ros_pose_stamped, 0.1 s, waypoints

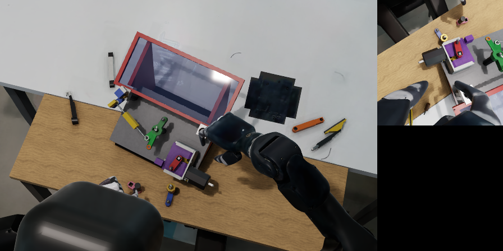R 411 -57 219, -10 24 -97, 49 85 17, 36, tips 2 88 169, 1 142 182, -12 97 120, -32 101 120, -51 103 119. L 301 116 89, 75 -5 -66, 27 -89 37, 33, tips -13 107 156, -14 162 161, 5 116 106, 20 117 104, 41 119 105. Camera -16 -147 1315, 39 13 -91, 31 -95 0
right_pose: {position: {x: 0.4111, y: -0.0575, z: 0.2191}, orientation: {x: -0.248, y: -0.960, z: -0.106, w: 0.077}}
right_gripper: {position: 0.0356}
right_thumb: {thumb_x: 0.0017, thumb_y: 0.0875, thumb_z: 0.1687}
right_index: {index_x: 0.0011, index_y: 0.1421, index_z: 0.1821}
right_middle: {middle_x: -0.0120, middle_y: 0.0967, middle_z: 0.1201}
right_ring: {ring_x: -0.0321, ring_y: 0.1007, ring_z: 0.1196}
right_little: {little_x: -0.0507, little_y: 0.1035, little_z: 0.1187}
left_pose: {position: {x: 0.3005, y: 0.1160, z: 0.0892}, orientation: {x: 0.889, y: 0.201, z: 0.395, w: 0.117}}
left_gripper: {position: 0.0328}
left_thumb: {thumb_x: -0.0134, thumb_y: 0.1070, thumb_z: 0.1565}
left_index: {index_x: -0.0139, index_y: 0.1623, index_z: 0.1614}
left_middle: {middle_x: 0.0047, middle_y: 0.1159, middle_z: 0.1063}
left_ring: {ring_x: 0.0201, ring_y: 0.1165, ring_z: 0.1036}
left_little: {little_x: 0.0411, little_y: 0.1194, little_z: 0.1045}

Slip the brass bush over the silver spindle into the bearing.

right_pose: {position: {x: 0.4113, y: -0.0575, z: 0.2195}, orientation: {x: -0.252, y: -0.959, z: -0.106, w: 0.078}}
right_gripper: {position: 0.0412}
right_thumb: {thumb_x: 0.0016, thumb_y: 0.0878, thumb_z: 0.1686}
right_index: {index_x: 0.0011, index_y: 0.1417, index_z: 0.1821}
left_pose: {position: {x: 0.2997, y: 0.0872, z: 0.0768}, orientation: {x: 0.891, y: 0.159, z: 0.415, w: 0.095}}
left_gripper: {position: 0.0303}
left_thumb: {thumb_x: -0.0133, thumb_y: 0.1076, thumb_z: 0.1563}
left_index: {index_x: -0.0139, index_y: 0.1626, index_z: 0.1615}
